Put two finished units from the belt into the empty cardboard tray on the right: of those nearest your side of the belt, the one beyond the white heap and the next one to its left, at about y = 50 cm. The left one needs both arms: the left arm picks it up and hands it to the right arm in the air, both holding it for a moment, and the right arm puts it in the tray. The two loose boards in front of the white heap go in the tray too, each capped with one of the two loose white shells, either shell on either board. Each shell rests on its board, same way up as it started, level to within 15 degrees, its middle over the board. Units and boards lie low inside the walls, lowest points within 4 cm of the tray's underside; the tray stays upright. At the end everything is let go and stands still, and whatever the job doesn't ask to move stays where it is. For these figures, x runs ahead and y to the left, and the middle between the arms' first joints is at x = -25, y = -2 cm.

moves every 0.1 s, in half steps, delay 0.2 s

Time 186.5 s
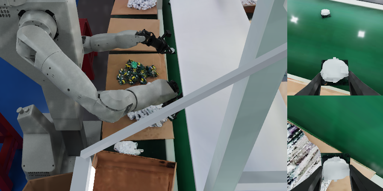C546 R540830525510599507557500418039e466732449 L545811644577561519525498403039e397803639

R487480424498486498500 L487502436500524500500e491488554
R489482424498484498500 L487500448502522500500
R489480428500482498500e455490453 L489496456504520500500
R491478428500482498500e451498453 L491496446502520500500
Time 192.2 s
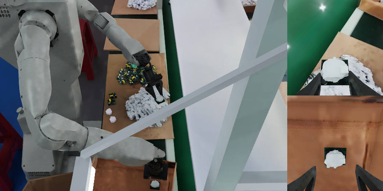C546 R515830433501599514599500488057e420725415 L523812541539562431413499451039e438780666

R502450522510502498509 L496492462498514500500e536482486
R495452544518500498509 L501494456500516498500
R495458546518500498505 L504494460500514498500
R495470548520500498500 L497488444500518498500
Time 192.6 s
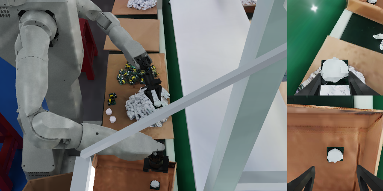C546 R516819437503598520599500488063e416720413 L521813533531562428408499460039e444778663

R495476560526498496500 L489494434500522500500
R497482568528498496500 L491494428500524500500
R495488570528498496500 L493490426498524498500
R493494572528498498500 L495488428498524498500
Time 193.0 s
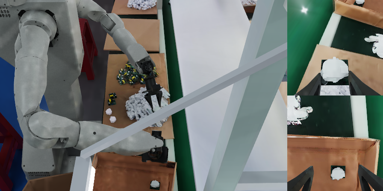C546 R515813449504593536599500489065e415719412 L518813522520562424404499473039e451776656

R491496574528498498500e496520504 L495492428500524498500
R495496568526498498500e498520504 L495492432500522498500
R491500568526498498500 L497490440498518498500
R485508556520498500500 L497492452498516498500
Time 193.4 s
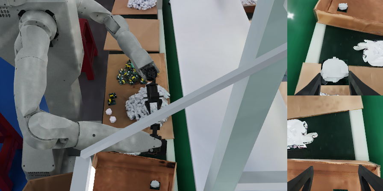C546 R515810461506585552599499489065e414721412 L516813508507562422400499491039e459772646

R492504530510498500500 L498496476500508500500
R498496522508500500500 L500498482500506500500
R500494524510500500500 L498500480500508500500
R502492526510500498500 L500500480500508498500
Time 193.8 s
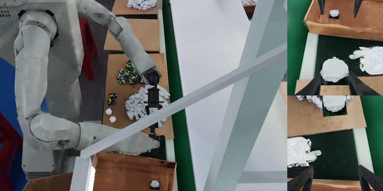C546 R513812470505579562600500491065e414723413 L514812499499561421400499500039e464770638

R502494522508500498500 L498494478500506498500e504500478
R500496520506498500500 L496494482500506500500e502502480
R500496518506498500500 L498496484
R502496520508500500500 L498500486500504500500
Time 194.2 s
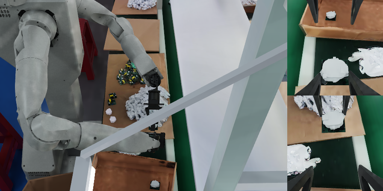C546 R513811474506575566600500491065e415724413 L514812496496562421400500505039e465769635

R500496518508500500500 L498502486500506500500
R500496512 L498500490
R500496506 L502496496
R500496502
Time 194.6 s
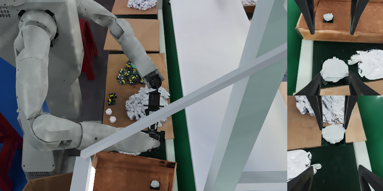C546 R513810477505572569600500492065e415725413 L513812493493562421400499508039e465769632

hold
hold
R502496502
hold
hold
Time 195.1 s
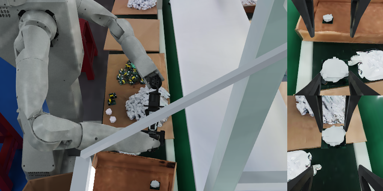C546 R513810478505572569600500492065e415725414 L513812493493561421400500509039e466769631

hold
R500500518
R500500534500498500500
R498500532
R500504528
R502506522
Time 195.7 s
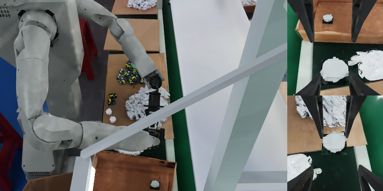C546 R513810482505571570600500492065e416725414 L513812493493561421400500509039e466769631

R502506520
R500506518
R500506514
R500508512
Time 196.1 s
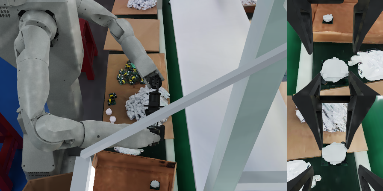C546 R513810486505571570600500492065e417726414 L513812493493561421400500509039e466769631

R500508514
R500508514
R498508510
R498508508
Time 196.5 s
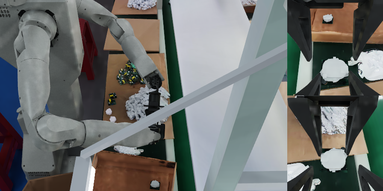C546 R514810488506571570600500492065e418727415 L513812493493561421400500509039e466769631

R498506504498498500494
R500504502498498500494
R500504502500498500488
R500504502500500500488
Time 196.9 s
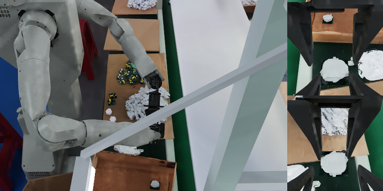C546 R514811489505571570600500493061e419727415 L513812493493561421400500509039e466769631

R498504500500500500488
R498502500500500500488
R498502500500500500488
R502502500498500500488
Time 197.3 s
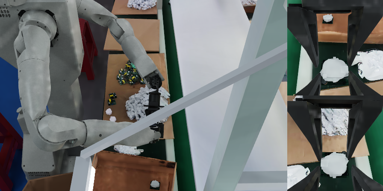C546 R513811490505571570600500493043e419728415 L513812493493561421400500509039e466769631

R502502498498500500488
R502500500500500500494
R500502500500500500494
R500500500500500500494
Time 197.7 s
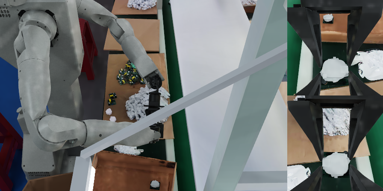C546 R513811490505571570600500493039e419728415 L514812493493562421400500509039e466769631

R500500502500500500504
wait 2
L500502500500500500524
L500500500500500500524
L500500500500498500515
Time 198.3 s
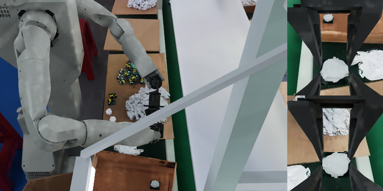C546 R513812490505571570600500493039e419728415 L513812493493562422400500509043e466769631

hold
hold
hold
hold
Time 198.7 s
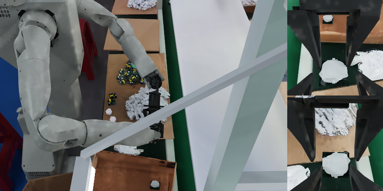C546 R513812490505571570600500493039e419728415 L513812493493561421400500509062e466769632

R494502482 L502500520
R490502468 L504500538
R487506452 L507502564
R485508434498504500500 L511506580
R483510430 L509506584502496500500
R481508434 L507504582
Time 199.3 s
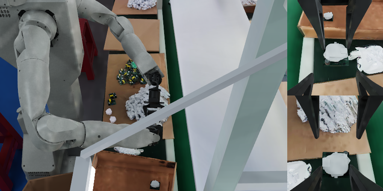C546 R512812485505571570600499494039e417727415 L514811500493561421400500509062e465768638

R483508436500504502500 L501502578500496502500
R485506438 L503502580500494502500e467508564
R483508436 L501502580500492500500e463510564
R483508436500504500500 L497508580502492500500
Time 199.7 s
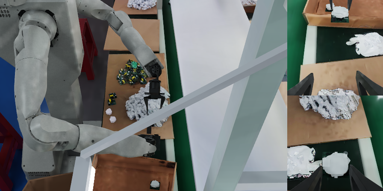C546 R509814473506571570600500492039e412724412 L515810515495561421400500506062e462767651

R483508436 L493512580502494502500
R481508436 L499506580502492502500
R483506436498504500500 L503500580502492500500
R483506438 L501498580500492500500
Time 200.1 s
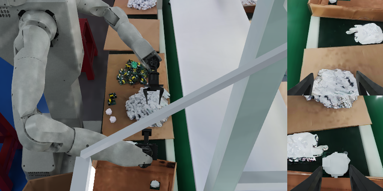C546 R506815461507571570600499491039e409722411 L515810529499561421400500501062e456768663

R483508436500504502500 L499500580500492500500
R483510436 L499504580500492500500
R485516440 L499504580502494502500e457496552
R485522444500504500500 L501502580502492500500e455496549
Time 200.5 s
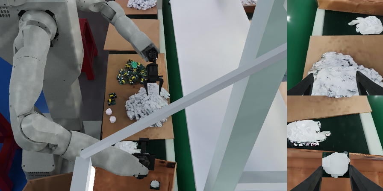C546 R502817449508571570599500490039e406720410 L515808544503561421400500496062e450765675

R485534450 L497504578500492500500
R485544456 L491508578502494502500
R488552468 L495506580502494502500
R496556484 L501498580500492500500
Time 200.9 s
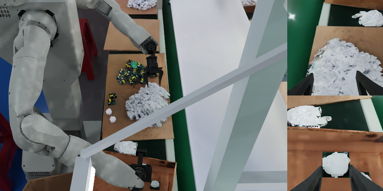C546 R499821437509572569599499487039e406721410 L516807559507561421400500491062e442763685

R498556498e512544514 L501498574500492500500
R500550504e508540512 L497504564
R494548500 L495504550502496502500
R484540500 L496502528e480500512
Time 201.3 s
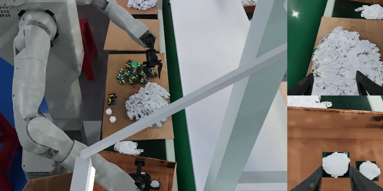C546 R499830434510571569599499487039e408726412 L517806573511561422401500486062e436759693

R490526502 L498500522e482502510
R502518500 L496504522500498500500
R506516498 L492506522
R502516502 L496506524
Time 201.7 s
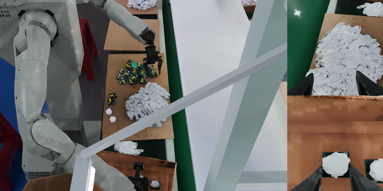C546 R497838434508571569599501487039e409731414 L517806579513561422401500484062e432758697

R502514502 L500502520
R502512500 L500500518500498500500
R500514500 L498502518
R498516502 L498502518
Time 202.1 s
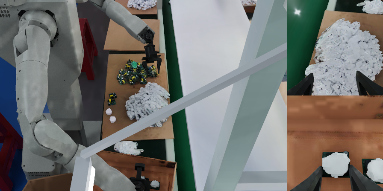C546 R498839434509571570599500487039e411733415 L516806582513561422401500484062e430757699

R498510502 L498502512
R498504502500502500519 L498500506
R500502500500502500519
R498500498500500500513
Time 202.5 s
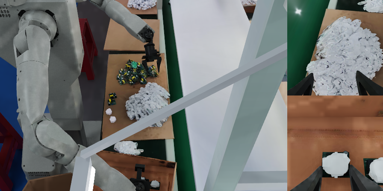C546 R498841434509571570599500487042e411734415 L516806585514562422401500483062e429756700

hold
hold
hold
hold
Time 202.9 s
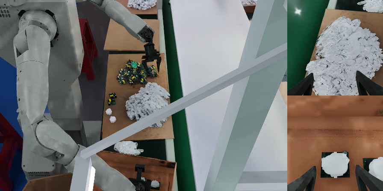C546 R498842434510571569599500486057e411733415 L516806585513562422401500483062e429756700

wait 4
R500470500
R500438500
R496404508
R496382512496500498500
R488404530494496498500
R481440546494494498500
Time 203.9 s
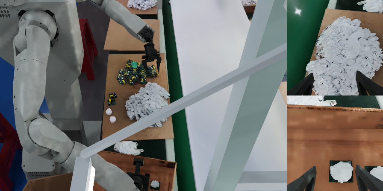C546 R496831437507571570599502488057e407727412 L516806585513562422401500483062e429756700

R484474536496496500500
R477492548498494500500
R475496554494492500500
R469496568494490500500
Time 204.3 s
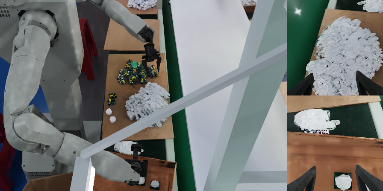C546 R494819445507573568600500490057e401717409 L516806585513562422401500483062e429756700

R473496564494492500500
R471498564496494500500
R471500564496494500500
R469500564494492502500
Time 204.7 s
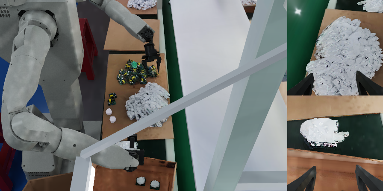C546 R489818458503576565600499496057e399716408 L516806585513562422401500483062e429756700

R471500564494492500500
R473500566494492498500
R469504566494492500500
R469504566496492500500
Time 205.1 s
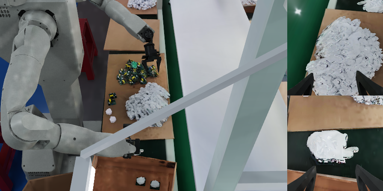C546 R484819471500579562600499501057e399715408 L516806585513562422401500483062e429756700

R471506568496492500500
R471508568494492500500
R473508572496492500500
R473508572496492500500
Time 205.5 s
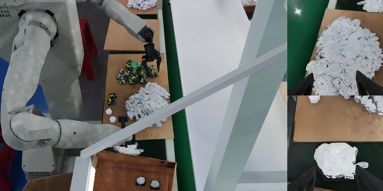C546 R478820482497582558600500506057e399716409 L516806585513562422401500483062e429756700

R473510572496492500500
R471510572496490498500e510536508
R471510572496490498500e510540510
R463514576494492500500e510544512
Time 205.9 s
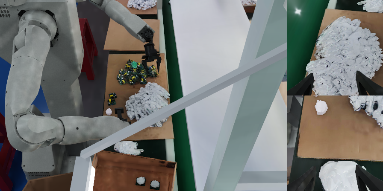C546 R473821495494584554599500511057e402720410 L516806585513562422401500483062e429756700

R453518585496490502500
R457516584498490502500
R471510574496492500500
R477506570496492498500
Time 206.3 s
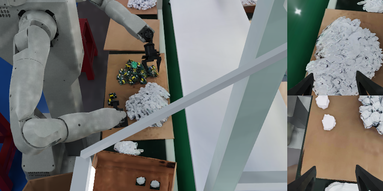C546 R466824509491586550599501517057e404728412 L516806585513562422401500483062e429756700

R475506574498490498500
R473510574498492498500
R475510574496492498500
R485504546498494498500
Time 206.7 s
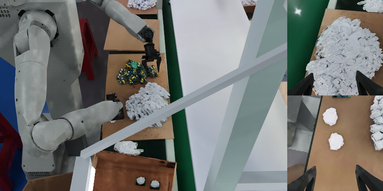C546 R461827522489588546598501522057e408736415 L516806585513562422401500483062e429756700

R488506542
R492512538498496498500
R490514540
R490506534
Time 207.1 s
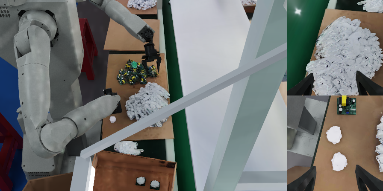C546 R457828531488589544597500525057e412743419 L516806585513562422401500483062e429756700

R496508520500498498500
R498514514
R498516516e498524512
R498514516e498524512
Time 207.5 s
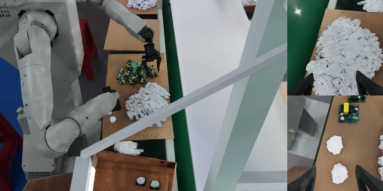C546 R456830537488589544596500527057e414748422 L516806585513562422401500483062e429756700

R492514514
R494512512498498500500
R498512512
R500510512
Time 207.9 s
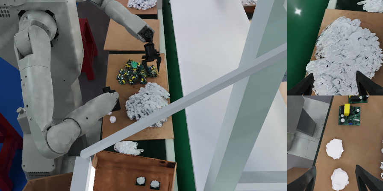C546 R455833539488589543596500527057e414751424 L516806585513562422401500483062e429756700

R502506506
R502502502
hold
hold
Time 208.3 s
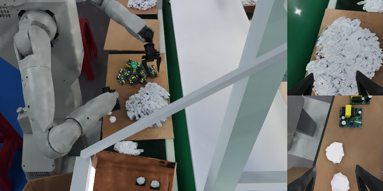C546 R454834540487589543596500528057e414753425 L516806585513562422401500483062e429756700

R496516512
R490534520
R488540526
R488536524
R496528518
R498524514
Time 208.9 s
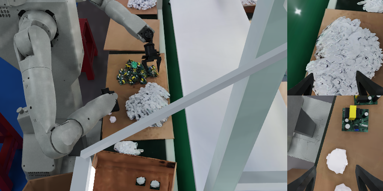C546 R452840544487590543596500528057e415756428 L516806585513562422401500483062e429756700

R500518510
R500512506
R500504504500500500494
R502504502500500498494
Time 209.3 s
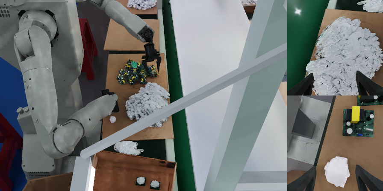C546 R452844546487590543596500528057e415759430 L516806585513562422401500483062e429756700

R502504502500500498488
R504504500500500498488
R506502502500502498488
R508502502500502496488
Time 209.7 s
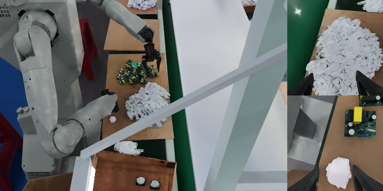C546 R451844546486590542596501529045e415760430 L516806585513562422401500483062e429756700

R506502502502500496488
R504502500500500498488
R504502498500500498494
R504502498500500500494
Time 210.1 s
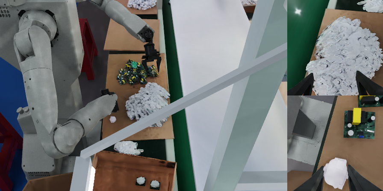C546 R452844546487589543596500528034e415760430 L516806585513562422401500483062e429756700

R514478516500500500494
R522454532500498500504
R527424556500494500500
R539400570502492498500
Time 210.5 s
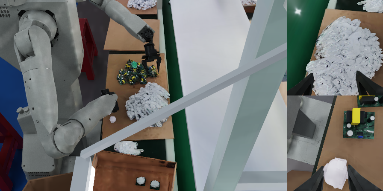C546 R452844547487590542596501528034e416760431 L516806585513562422401500483062e429756700

R527432550504494498500
R512472520e510508510
R494498498
R484506492
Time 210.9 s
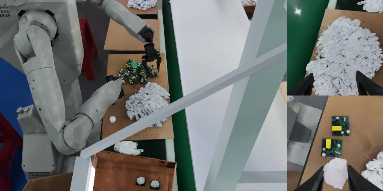C546 R460829559488589543595497532034e425762436 L516806585513562422401500483062e429756700

R492500496
R496498496
R498498498
R498500498
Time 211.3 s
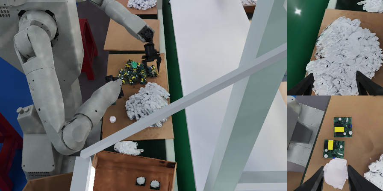C546 R458830558487589543595499532034e424763436 L516806585513562422401500483062e429756700

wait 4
R492512520500508500500
R484526540500518500500
R480540540500512502500
R474546534
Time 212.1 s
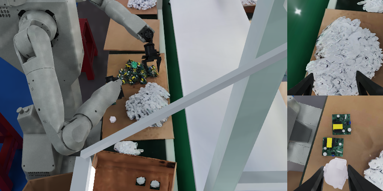C546 R459831558490590542596498527034e423764437 L516806585513562422401500483062e429756700

R492538518
R502526514
R502516510
R500510508
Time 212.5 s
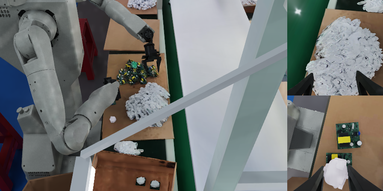C546 R454839564488590543597501524034e421770441 L516806585513562422401500483062e429756700

R498504508502500500526
R500502506502500498526
R500502504500500500517
hold
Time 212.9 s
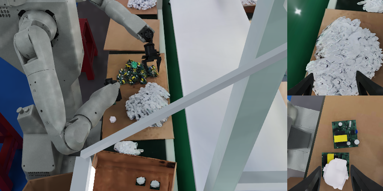C546 R456841564489590543597500524049e421770442 L516806585513562422401500483062e429756700

R500500504
hold
hold
R500508500
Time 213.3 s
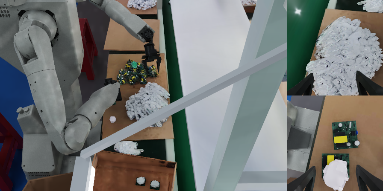C546 R455841564489590543597500524058e421771442 L516806585513562422401500483062e429756700

R498518500
R498518500
R496512500
R498506500502500500494
R500502500500500500494e490506502
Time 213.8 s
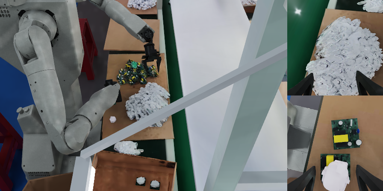C546 R455843564489590543597500524058e421771443 L516806585513562422401500483062e429756700

R498502498500500500488
R496502500500500500488
R498502500500500500488
R500500500500500500488
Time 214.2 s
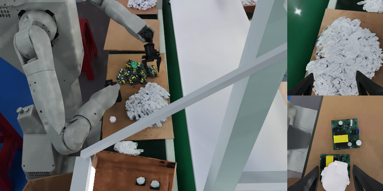C546 R455844564490590543597500524046e420772443 L516806585513562422401500483062e429756700

R500500500500500500488
R500500500500500500488
R500500500500500500494
R500500500500500500494
